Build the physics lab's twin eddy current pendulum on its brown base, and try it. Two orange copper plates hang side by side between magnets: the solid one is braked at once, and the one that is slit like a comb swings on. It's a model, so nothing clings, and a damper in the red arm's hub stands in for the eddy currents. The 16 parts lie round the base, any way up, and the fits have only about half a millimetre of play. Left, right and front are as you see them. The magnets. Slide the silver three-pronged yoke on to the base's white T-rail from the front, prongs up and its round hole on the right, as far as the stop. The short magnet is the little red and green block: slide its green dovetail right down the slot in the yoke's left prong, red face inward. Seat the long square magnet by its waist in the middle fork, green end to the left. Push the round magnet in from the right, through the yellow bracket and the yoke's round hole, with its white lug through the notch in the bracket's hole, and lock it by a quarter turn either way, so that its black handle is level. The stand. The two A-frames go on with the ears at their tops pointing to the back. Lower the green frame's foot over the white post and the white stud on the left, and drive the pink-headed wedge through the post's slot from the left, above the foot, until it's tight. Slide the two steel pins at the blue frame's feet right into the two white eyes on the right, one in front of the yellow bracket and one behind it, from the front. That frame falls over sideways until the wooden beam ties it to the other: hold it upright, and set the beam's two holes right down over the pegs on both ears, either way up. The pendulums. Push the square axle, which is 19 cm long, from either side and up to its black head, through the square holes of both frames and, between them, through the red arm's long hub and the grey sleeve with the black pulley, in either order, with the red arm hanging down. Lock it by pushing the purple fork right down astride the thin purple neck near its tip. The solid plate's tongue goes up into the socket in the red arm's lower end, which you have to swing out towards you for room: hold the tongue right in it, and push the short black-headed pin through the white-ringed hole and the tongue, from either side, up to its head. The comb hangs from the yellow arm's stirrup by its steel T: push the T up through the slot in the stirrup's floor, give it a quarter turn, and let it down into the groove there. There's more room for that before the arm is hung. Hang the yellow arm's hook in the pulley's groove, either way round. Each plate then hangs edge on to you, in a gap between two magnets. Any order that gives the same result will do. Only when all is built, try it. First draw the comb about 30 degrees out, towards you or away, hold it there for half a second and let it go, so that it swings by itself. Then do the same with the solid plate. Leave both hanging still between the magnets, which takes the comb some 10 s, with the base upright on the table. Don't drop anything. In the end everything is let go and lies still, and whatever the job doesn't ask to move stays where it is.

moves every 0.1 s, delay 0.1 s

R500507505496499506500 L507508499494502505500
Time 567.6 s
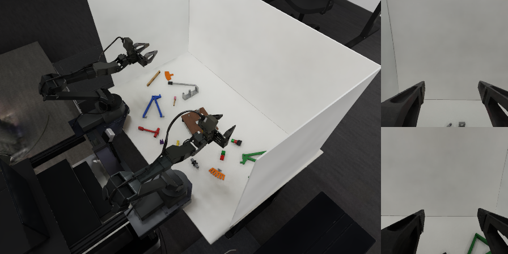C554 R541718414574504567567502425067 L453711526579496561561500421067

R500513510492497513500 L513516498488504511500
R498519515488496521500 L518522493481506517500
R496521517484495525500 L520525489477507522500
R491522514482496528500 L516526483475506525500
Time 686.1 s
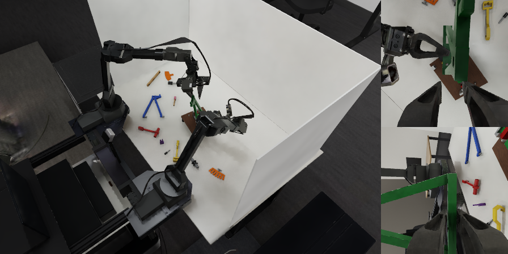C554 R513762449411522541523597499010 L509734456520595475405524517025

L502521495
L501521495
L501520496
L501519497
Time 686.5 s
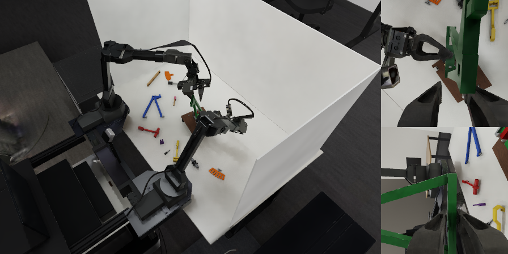C554 R513762449411522541523597499010 L510737455522594475405526516025

L501518497
L500518497
L500517496
L499514497
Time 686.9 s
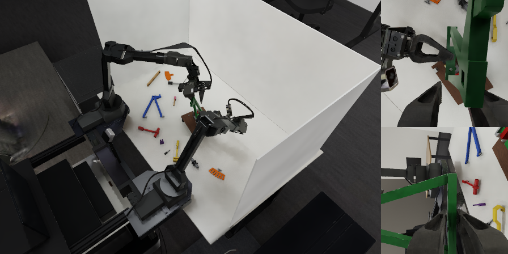C554 R513762449411522541523597499010 L511740454522594475405526516025

L499512498
L498511498
L498511498
L498510498
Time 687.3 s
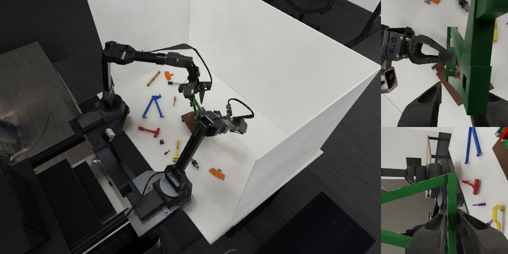C554 R513762449411522541523597499010 L511740454522594475405526516025

L498510498
L499508499
L500505500
hold
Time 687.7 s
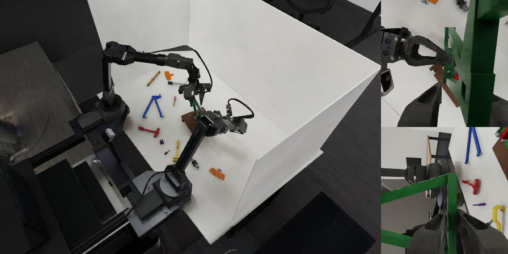C554 R513762449411522541523597499010 L511743454520595475404524516025

hold
L500500500500500500475
L499500500500500500475
L500499500500500500488
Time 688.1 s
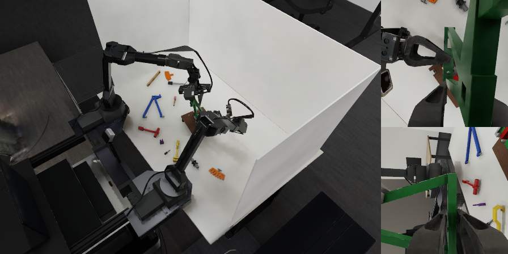C554 R513762449411522541523597499010 L511743454519595475404524516011

L500500500500500500492
L500500500500500500492
L500500500500500500492
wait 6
R500500501500500500514
R500500501500500500510
R500500500500500500508
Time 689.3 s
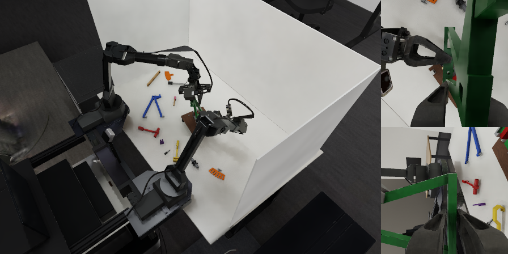C554 R513762449411522541523597499015 L510743454519595475404524516009

hold
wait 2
R506498498
R512497495
R516497492
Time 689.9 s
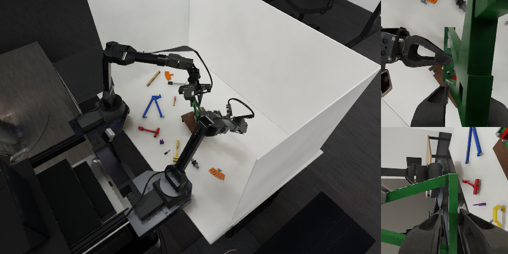C554 R513762448411521541523597500019 L510743454519595475404524516009

R516498492
R513498493
R510500495
R509500496
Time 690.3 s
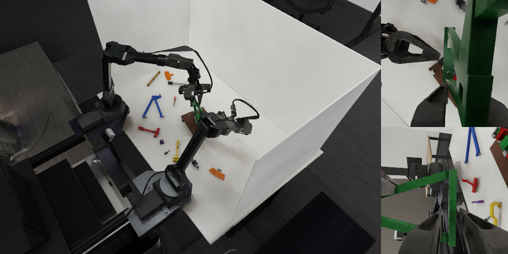C554 R518760446411521541523597500019 L510743454519595475404524516009

R509500496
R509499496
R509500496
R506501497
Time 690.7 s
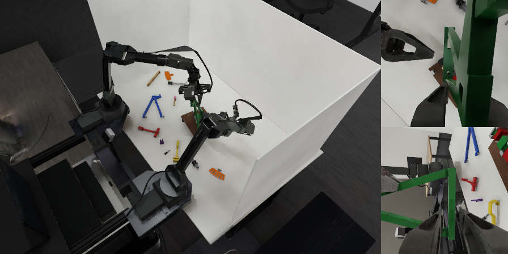C554 R521760445411521541523597500019 L510743454519595475404524516009

R503501498
hold
R501501499
R501501499
R501501499
hold
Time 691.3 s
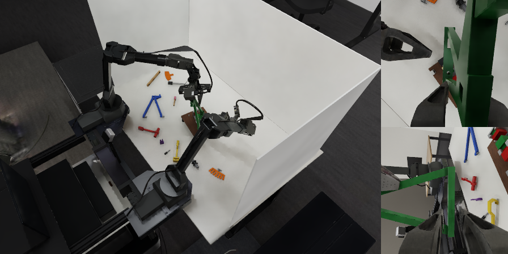C554 R522760445411521541523597500019 L510743454519595475404524516009

hold
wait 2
L497503504501492502492
L494507509501485503492
L491510516501476504492
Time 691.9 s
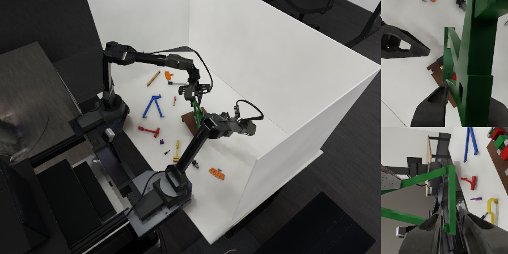C554 R522760444411521541523597499019 L510745454519595476403522511009

L490508520500470503492
L490506524500465503492
L490506527499462502492
L491506528499461501492
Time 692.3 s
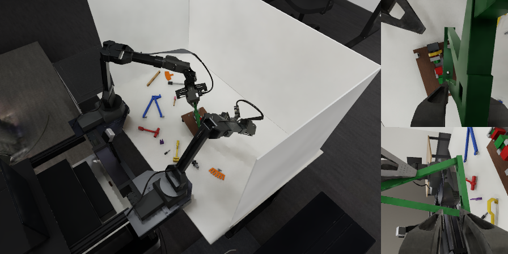C554 R522760444411521541523597499019 L506750460519597484404515474009

L492506527499462501492
L493506525498462500492
L493505524497462500492
L493504524497462499492
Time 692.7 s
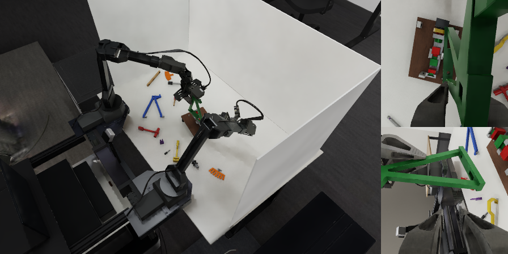C554 R522760444411521541523597499019 L502755468521597492427510432009

L493505524497462499492
L494504525497462498492
L494504524497462498492
L495503525497462497492
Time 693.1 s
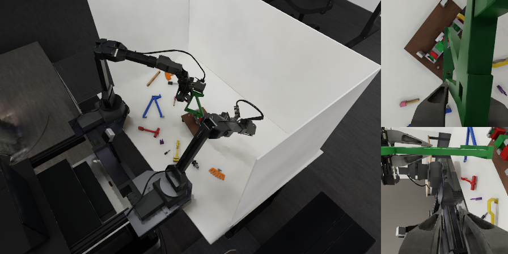C554 R522760444411521541523597499019 L499758474523597498467506406009

L496504525497462497492
L499506524497463497492
L501509523498463497492
L503512518499467498492
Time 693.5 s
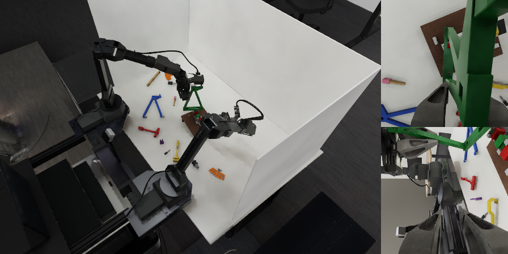C554 R522760444411521541523597499019 L498761481524597505515501401009

L503517512499471500492
L503519506500482501492
L504520502500491501492
L503512501501497500492
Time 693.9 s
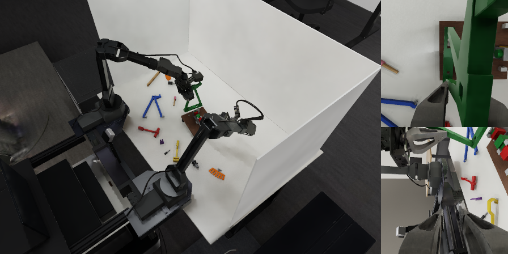C554 R522760444411521541523597499019 L498767484522597510545499411009

L502506501
L501502502
L501501502
L501501503
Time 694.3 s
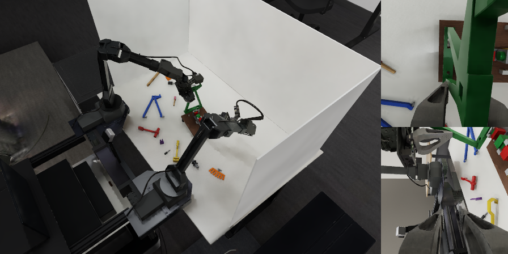C554 R522760444411521541523597499019 L498769484521597510547499412009

L501501503
L501500502
hold
hold
